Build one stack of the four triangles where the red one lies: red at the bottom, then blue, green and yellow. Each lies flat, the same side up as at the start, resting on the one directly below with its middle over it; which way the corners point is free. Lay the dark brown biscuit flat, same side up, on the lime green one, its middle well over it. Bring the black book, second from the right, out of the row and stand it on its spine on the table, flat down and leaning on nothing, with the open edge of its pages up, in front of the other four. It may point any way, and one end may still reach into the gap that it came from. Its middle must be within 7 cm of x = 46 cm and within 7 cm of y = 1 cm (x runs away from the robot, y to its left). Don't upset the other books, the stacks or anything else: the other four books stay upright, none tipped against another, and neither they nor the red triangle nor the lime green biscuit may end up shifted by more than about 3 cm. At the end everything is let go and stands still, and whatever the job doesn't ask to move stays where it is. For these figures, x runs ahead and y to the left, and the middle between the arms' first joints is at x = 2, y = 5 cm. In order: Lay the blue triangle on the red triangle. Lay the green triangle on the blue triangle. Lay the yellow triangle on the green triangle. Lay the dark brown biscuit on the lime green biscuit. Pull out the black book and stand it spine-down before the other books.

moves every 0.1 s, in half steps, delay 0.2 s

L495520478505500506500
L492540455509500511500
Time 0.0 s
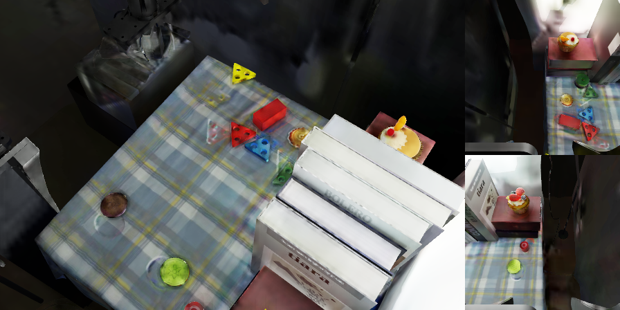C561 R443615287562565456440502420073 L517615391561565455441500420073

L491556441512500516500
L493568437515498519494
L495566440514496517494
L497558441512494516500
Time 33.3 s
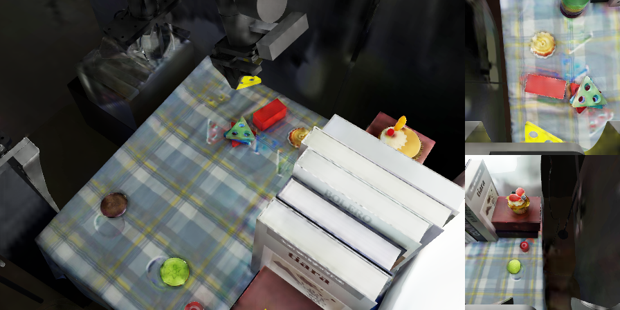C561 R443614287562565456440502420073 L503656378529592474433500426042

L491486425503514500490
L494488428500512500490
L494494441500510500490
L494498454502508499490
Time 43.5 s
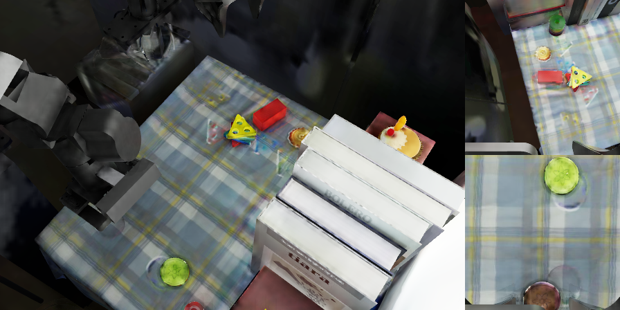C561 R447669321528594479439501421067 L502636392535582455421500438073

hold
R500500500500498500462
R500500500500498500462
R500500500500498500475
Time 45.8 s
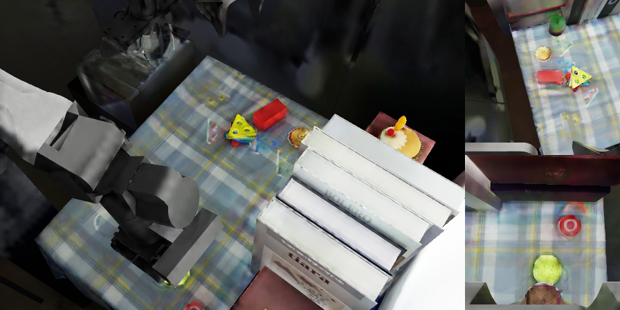C561 R471662298531593478439502421040 L502636392535582455421500438073

R518494481
R515494483
R513494487
R508500491
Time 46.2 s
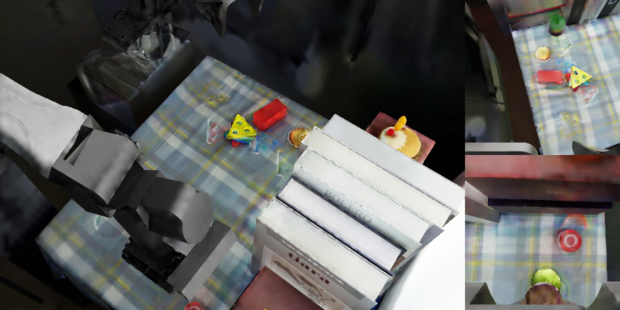C561 R475663294531593479440502420040 L502636392535582455421500438073

R503506495
R502510496
R502506496
R502504496
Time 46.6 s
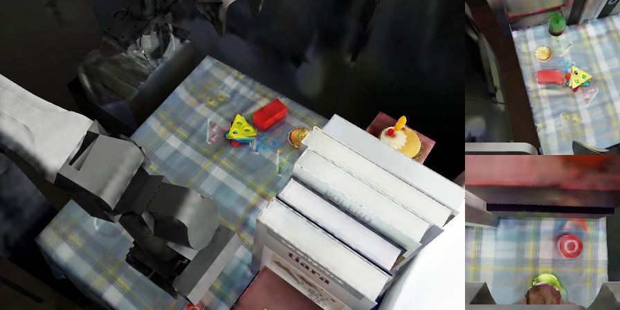C561 R476664294530593479440502420040 L502636392535582455421500438073

R503502495
R503502495
R503502495
R503502495
R503502495
R503500495
R503498495
R505494496
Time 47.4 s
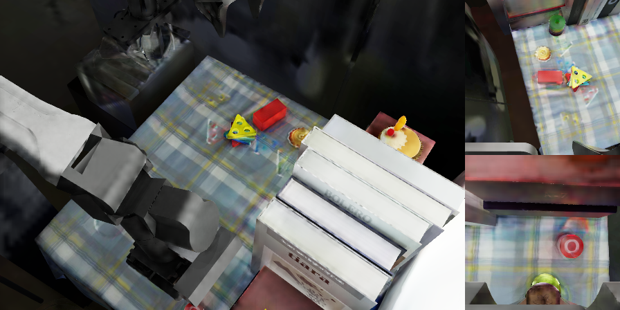C561 R475665293529593480440501420040 L502636392535582455421500438073

R506492498
R506492498
R506492498
R506492498
R506492498
R504494499
R503496500
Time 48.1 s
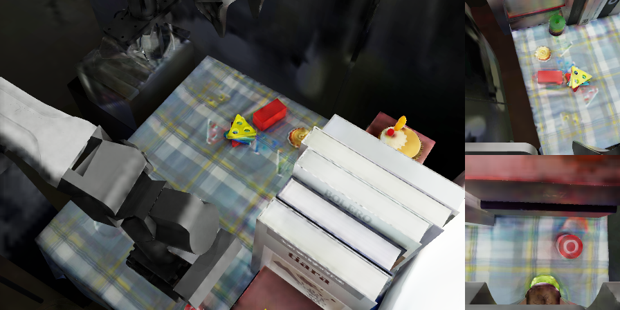C561 R475665293529593480440501420040 L502636392535582455421500438073

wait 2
R500508500
R499520498501500504490
R499522498
R496522501502500506490
R496514501501500504517
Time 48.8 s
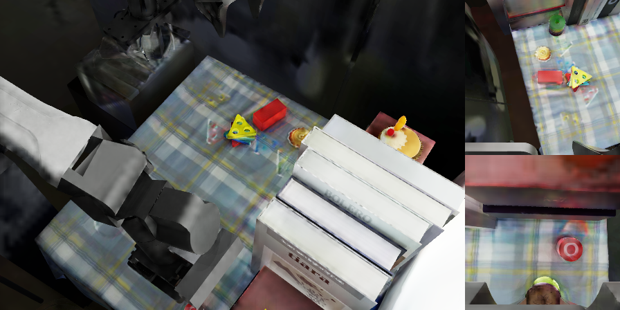C561 R476665293530593479440501420040 L502636392535582455421500438073

R497504500501500502517
R499502498500500500514
hold
hold
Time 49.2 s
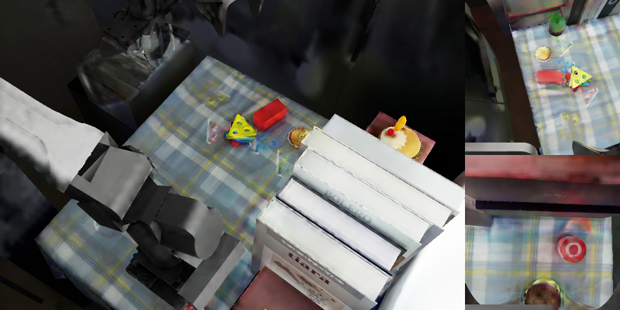C561 R476667293528594480440501420058 L502636392535582455421500438073

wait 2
R497478500
R497454500
R485418510494494489492
R471390521488486476492
R465368536483482465488
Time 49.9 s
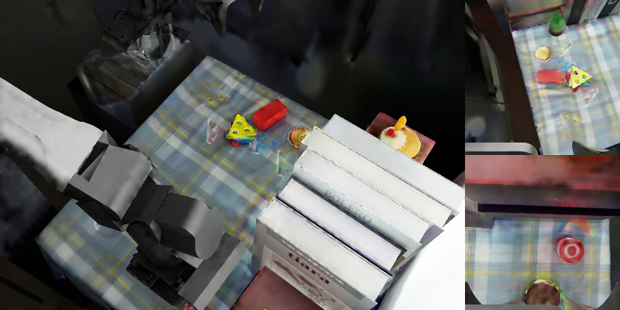C561 R476665292529594480440501420053 L502636392535582455421500438073

R480352539479478455493
R522350537478478451486
R549362543478476453500
R566378550480476459486
